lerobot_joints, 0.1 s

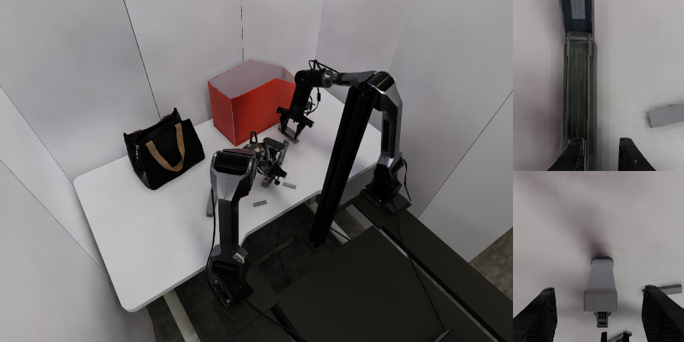R joints 10 109 -80 19 68 72, 340 -157 128, -9 30 -95, -92 -40 -4, 49. L joints -48 107 -60 -16 23 31, 260 -19 65, 16 -39 -91, -91 -41 2, 19. Camera -331 437 992, 53 -35 -78, -55 -84 0
{"right_j1.pos": 10.1, "right_j2.pos": 108.8, "right_j3.pos": -79.7, "right_j4.pos": 18.5, "right_j5.pos": 68.0, "right_j6.pos": 72.1, "right_grip.pos": 49, "left_j1.pos": -48.4, "left_j2.pos": 107.2, "left_j3.pos": -59.8, "left_j4.pos": -16.0, "left_j5.pos": 22.5, "left_j6.pos": 31.2, "left_grip.pos": 19}

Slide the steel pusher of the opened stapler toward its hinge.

{"right_j1.pos": 10.3, "right_j2.pos": 108.9, "right_j3.pos": -79.2, "right_j4.pos": 19.1, "right_j5.pos": 68.6, "right_j6.pos": 71.7, "right_grip.pos": 49, "left_j1.pos": -47.4, "left_j2.pos": 105.2, "left_j3.pos": -55.5, "left_j4.pos": -18.8, "left_j5.pos": 19.4, "left_j6.pos": 35.0, "left_grip.pos": 19}
